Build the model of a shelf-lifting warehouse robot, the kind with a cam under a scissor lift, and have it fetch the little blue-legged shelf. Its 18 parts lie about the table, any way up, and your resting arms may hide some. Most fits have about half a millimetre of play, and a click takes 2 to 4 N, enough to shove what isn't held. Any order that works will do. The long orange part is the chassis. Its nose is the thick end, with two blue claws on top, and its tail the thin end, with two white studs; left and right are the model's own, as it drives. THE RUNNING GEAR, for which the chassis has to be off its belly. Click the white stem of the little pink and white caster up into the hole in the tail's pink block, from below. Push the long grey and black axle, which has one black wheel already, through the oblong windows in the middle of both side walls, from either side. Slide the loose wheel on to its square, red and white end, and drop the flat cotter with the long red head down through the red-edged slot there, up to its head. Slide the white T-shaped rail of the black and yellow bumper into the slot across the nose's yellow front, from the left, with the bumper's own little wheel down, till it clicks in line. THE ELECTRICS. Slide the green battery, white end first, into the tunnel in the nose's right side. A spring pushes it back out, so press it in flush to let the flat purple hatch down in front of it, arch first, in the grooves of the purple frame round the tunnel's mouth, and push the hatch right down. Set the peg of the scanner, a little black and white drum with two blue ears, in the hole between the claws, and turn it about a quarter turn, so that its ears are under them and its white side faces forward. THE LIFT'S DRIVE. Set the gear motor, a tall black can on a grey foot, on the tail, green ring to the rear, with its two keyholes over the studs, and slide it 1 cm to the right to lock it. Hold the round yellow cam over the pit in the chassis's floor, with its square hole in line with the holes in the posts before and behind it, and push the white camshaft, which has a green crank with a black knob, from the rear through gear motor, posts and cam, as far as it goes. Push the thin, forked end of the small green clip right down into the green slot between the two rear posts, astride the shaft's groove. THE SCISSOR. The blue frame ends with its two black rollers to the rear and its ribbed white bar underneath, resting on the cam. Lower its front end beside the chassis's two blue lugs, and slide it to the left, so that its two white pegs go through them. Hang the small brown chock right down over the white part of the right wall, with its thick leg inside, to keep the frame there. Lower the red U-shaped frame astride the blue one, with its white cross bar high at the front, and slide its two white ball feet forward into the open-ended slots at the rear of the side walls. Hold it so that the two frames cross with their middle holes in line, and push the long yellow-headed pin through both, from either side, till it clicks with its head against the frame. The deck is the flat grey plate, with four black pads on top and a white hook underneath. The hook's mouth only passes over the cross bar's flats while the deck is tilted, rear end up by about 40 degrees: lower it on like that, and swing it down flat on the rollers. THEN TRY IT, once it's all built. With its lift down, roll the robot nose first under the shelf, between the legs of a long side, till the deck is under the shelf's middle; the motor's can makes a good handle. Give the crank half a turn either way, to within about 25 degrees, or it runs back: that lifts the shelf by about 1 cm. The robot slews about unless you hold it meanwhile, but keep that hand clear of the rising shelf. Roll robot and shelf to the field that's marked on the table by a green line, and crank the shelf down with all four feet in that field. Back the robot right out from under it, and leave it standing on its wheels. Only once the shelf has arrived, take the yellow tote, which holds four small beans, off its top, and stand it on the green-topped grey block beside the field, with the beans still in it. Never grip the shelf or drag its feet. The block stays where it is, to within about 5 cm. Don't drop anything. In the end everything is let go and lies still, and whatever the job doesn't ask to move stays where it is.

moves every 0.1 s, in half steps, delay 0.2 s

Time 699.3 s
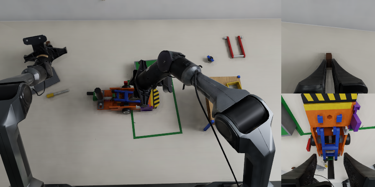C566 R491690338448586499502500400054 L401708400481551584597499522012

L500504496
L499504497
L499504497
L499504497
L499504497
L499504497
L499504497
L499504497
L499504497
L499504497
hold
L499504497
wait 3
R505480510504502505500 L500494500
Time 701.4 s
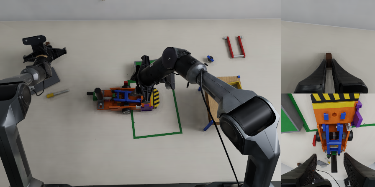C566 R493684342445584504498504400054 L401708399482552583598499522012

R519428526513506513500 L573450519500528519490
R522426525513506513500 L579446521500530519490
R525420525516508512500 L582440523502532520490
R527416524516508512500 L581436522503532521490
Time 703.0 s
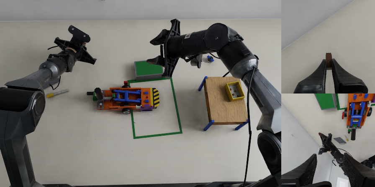C566 R507648352434569531482525405054 L441699393508567574584536459012

R498494503 L589450485508542529490
R499494502 L589452482508544529490
R501496503 L585456477505544529490
R501496503 L582460473505544529490
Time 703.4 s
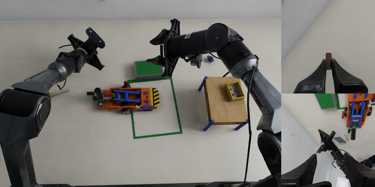C566 R507648352434568531482525405054 L453697389514570570566546441012

R501496503 L582462471505542526490
L580462470506540525490
L577462467506542528490
L572462467508542529490
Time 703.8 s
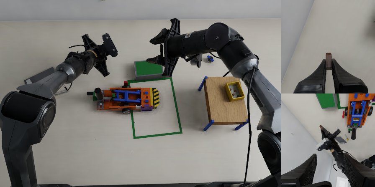C566 R507648352433568531482525405054 L463696383517575564543553427012

L570462466508544529490
L569462465508544529490
L567462464508544529490
L565462463509542527490
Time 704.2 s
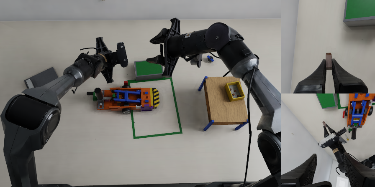C566 R507648352433568531482526405054 L472696376518579559518556419012

L562462461509542527490
L559462461509542527490
L557462460509544527490
L556462459511544528490
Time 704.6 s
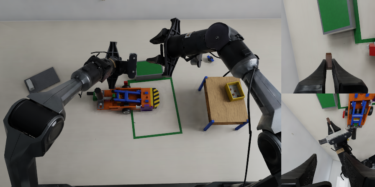C566 R507648352433568531482526405054 L479695368518582554491556418012

L553462460511544528490
L553462460511544528490
L550462461509544527490
L547462458509544527490
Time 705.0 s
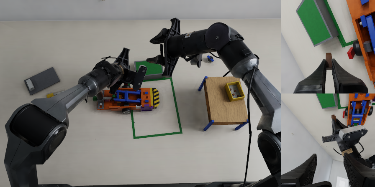C566 R507648352433568531482526405054 L485693361515585551464553423012

L544464459509542527490
L542466458509542527490
L541468457509542527490
L538470458509544527490
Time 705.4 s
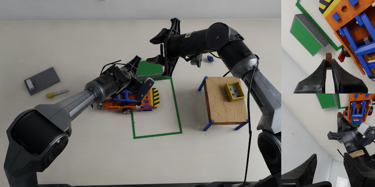C566 R507648352433568531482526405054 L489692353512587548440545434012

L536472457509544527490
L535474458509544527490
L534476457509544527490
L531478458509544527490
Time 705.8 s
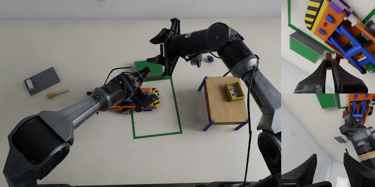C566 R507648352433568531482526405054 L492692346507588547421534449012

L528480459508544529490
L527482460508542529490
L525482459508542529490
L523482460508542526490
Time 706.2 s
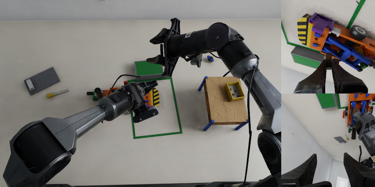C566 R507648352433568531482526405054 L494692338502589546407520467012

L521480473506532518490
L523480479506528513490
L522480480506526513490
L520482482507524511490
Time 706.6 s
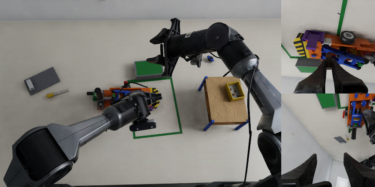C566 R507648352433568531482526405054 L495693332498589546401505485012

L521486489506520506490
L522490495506514501490
L522494499506510499490
L523498500505508496490
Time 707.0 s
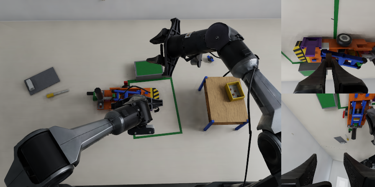C566 R507648352433568531482526405054 L495694330495588547400498493012

L525496501506506494490
L525496501504506493490
L528492501504506493490
L528490501503508495490
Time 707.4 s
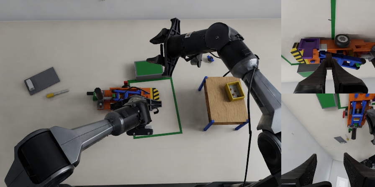C566 R507648352433568531482526405054 L494695330494588548400497493012

L528490501503508495490
L528490501503508495490
L525490501503506495490
L518490504502504497490
L510492504
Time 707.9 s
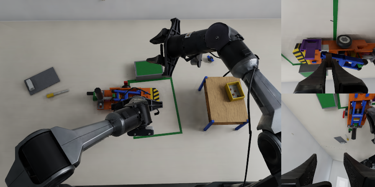C566 R507648352433568531482526405054 L495695329496588548400498495012

L503496502
hold
hold
L499504497504500498490
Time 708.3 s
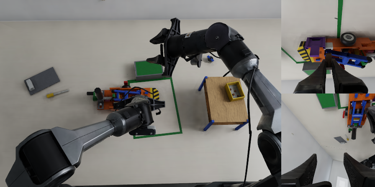C566 R507648352433568531482526405054 L497694330497587549400499496012

L499508494508500498490
L499508494507500500490
L496504495
L494502499
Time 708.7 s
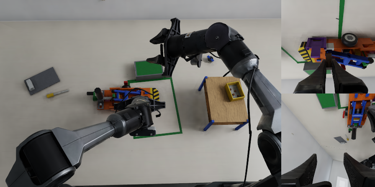C566 R507648352433568531482526405054 L498695330498586551400500497012

L494502499
L494502499
L492502497
L494502499
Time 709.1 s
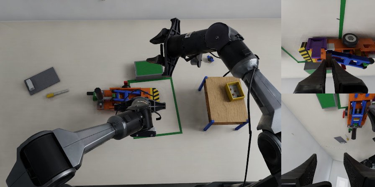C566 R507648352433568531482526405054 L498695329498585552400500497012

L497500498
hold
hold
hold
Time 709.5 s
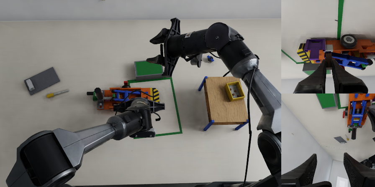C566 R507648352433568531482526405054 L497695329497585552400499497012

hold
L503498499
L503500499
L502502501
L500504500
L500506500
L498508499
L498510499
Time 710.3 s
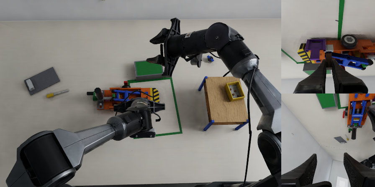C566 R507648352433568531482526405054 L497695329498585552400499497012

L501508498
L500506500
L500506500
L500506500
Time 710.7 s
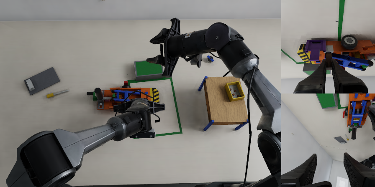C566 R507648352433568531482526405054 L497696329498585552400500497012

L500506500
L500506500
L500506500
L500506500
L500504500
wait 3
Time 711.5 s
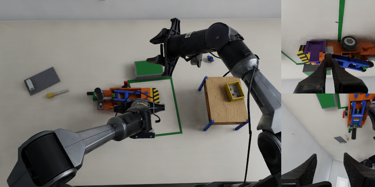C566 R507648352433568531482526405054 L497696329498585552400499497012

L500502500
L500504500
L500506500
L499508497
L499510497
L499510497
L498512499
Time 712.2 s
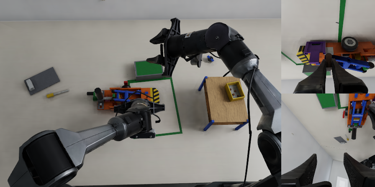C566 R507648352433568531482526405054 L497697329498585552400499497012

L498512499
L498514499
L498514499
L498510499
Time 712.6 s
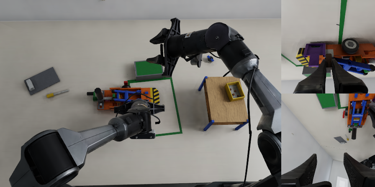C566 R507648352433568531482526405054 L497699329498585552400500497012

L498506499
hold
hold
L498500499500500500514
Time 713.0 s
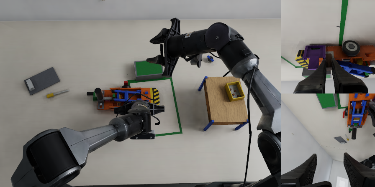C566 R507648352433568531482526405054 L497700329498585552400500497012

L500500500500500500508
L499494497500500500505
L499490494
L500468481
L500448469
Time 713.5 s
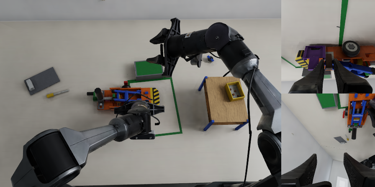C566 R507648352433568531482526405054 L497700329498585552400500497020

L500452474
L496468483
L493486493
L493490496
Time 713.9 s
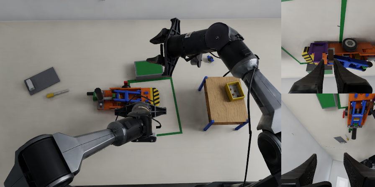C566 R507648352433568531482526405054 L499695326500585553400500498020

L493490496
L493490496
L494492499
L496496500
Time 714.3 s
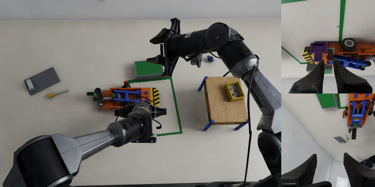C566 R507648352433568531482526405054 L498694325499585553400500498020

hold
hold
hold
L495498504500492496500
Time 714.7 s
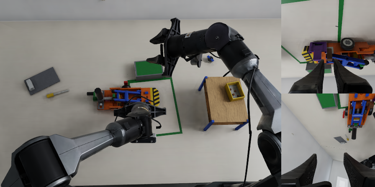C566 R507648352433568531482526405054 L498694325499585553400500498020

L491496506498484492500
L485494509498474487500
L483492513499466483500
L481490516499460478500
L481488516498458477500
L479488515499456476500
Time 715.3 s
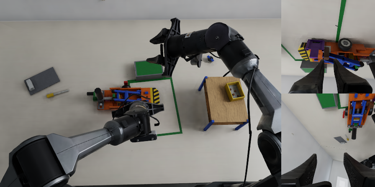C566 R507648352433568531482526405054 L496693326497586552401506485020

L479488515499456476500
L482486514499454476500
L480488513499454476500
L480488513499454476504
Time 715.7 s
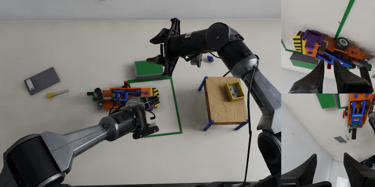C566 R507648352433568531482526405054 L492691327496587550408517463020

L483486516499454476505
L483486516499454476505
L483484516499454476500
L485482517501454475500
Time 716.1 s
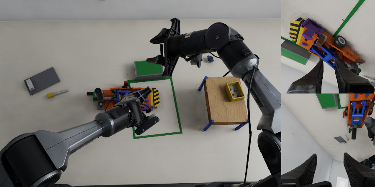C566 R507648352433568531482526405054 L488690329494588547422525442024

L485482517501454475500
L485482517501454475505
L485482517501454475505
L485482517501454475500
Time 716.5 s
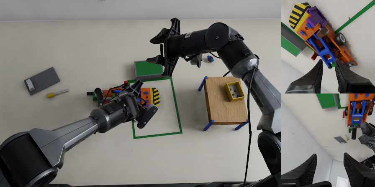C566 R507648352433568531482526405054 L485689330492589545441532426026

L486482515501454475500
L486482515501452475500
L486482515501452475500
L486482515501452475506
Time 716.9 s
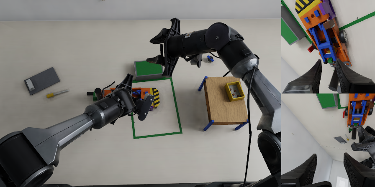C566 R507648352433568531482526405054 L481687331492590542465537414030

L486482515501454475506
L486482515501454475506
L487482513501454475500
L487482513501452475500
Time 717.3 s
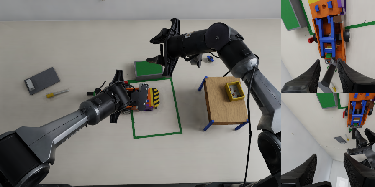C566 R507648352433568531482526405054 L478686332492591540491539408036

L487482513503452476500
L487482513503452476500
L487482513503454476500
L487482513500454477500
